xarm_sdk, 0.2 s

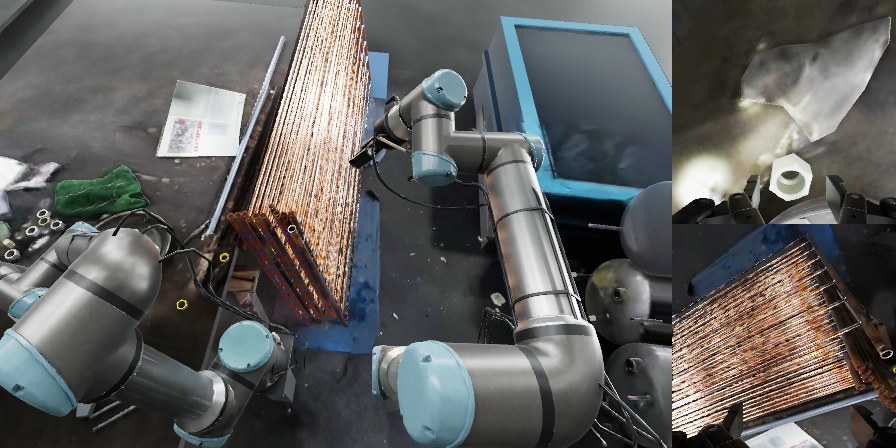R 457 31 361, 26 43 -87, -86 50 -1, 87. L 109 747 53, 23 -11 -97, 46 89 1, 58. Camera -164 45 1037, 51 4 -86, 11 -99 2
right.set_servo_cartesian([457.1, 31.0, 360.5, -179.6, 30.0, -120.0])
right.set_gripper_position(848)
left.set_servo_cartesian([108.5, 747.4, 52.7, 179.6, 15.1, 152.8])
left.set_gripper_position(563)

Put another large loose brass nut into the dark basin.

right.set_servo_cartesian([457.1, 31.0, 360.7, -179.6, 30.0, -119.9])
left.set_servo_cartesian([115.9, 744.3, 26.9, 179.7, 15.1, 153.8])
left.set_gripper_position(555)
